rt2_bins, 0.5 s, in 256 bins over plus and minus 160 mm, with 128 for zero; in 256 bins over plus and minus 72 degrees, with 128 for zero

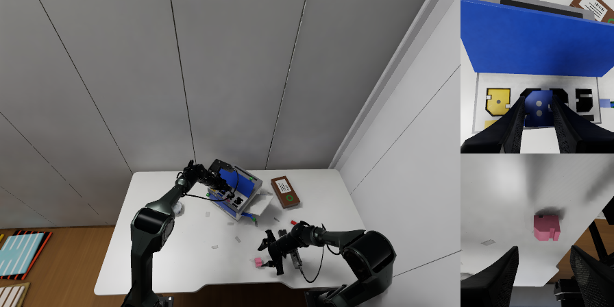R 171 -100 64, -5 51 -86, -99 -13 -1, 57. L 454 60 168, 29 -47 -83, -60 -77 22, 27. Camera -84 59 985, 67 -3 -74, -3 -100 2

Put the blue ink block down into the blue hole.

0 128 129 128 128 128 129 107 128 128 117 127 129 128 210
